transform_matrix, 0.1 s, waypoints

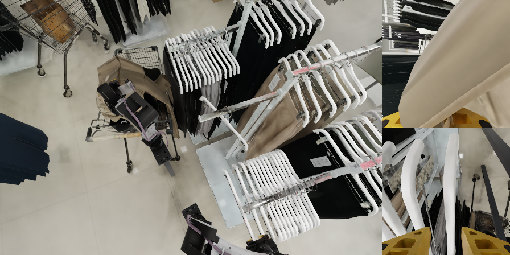R 174 -359 1219, 17 22 -96, -97 18 -13, 26. L -44 608 1169, 24 89 -39, 9 -42 -90, 8. Camera 11 -132 2122, 17 32 -93, 88 -48 0
right matrix: -0.143 -0.975 0.171 0.174 -0.958 0.180 0.224 -0.359 -0.249 -0.132 -0.960 1.219; gripper: 0.026
left matrix: 0.967 0.089 0.241 -0.044 -0.183 -0.418 0.890 0.608 0.180 -0.904 -0.388 1.169; gripper: 0.008

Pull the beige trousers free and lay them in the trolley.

right matrix: -0.146 -0.987 0.061 0.174 -0.927 0.158 0.339 -0.355 -0.345 -0.007 -0.939 1.189
left matrix: 0.967 0.076 0.242 -0.045 -0.193 -0.403 0.895 0.585 0.166 -0.912 -0.375 1.179; gripper: 0.024
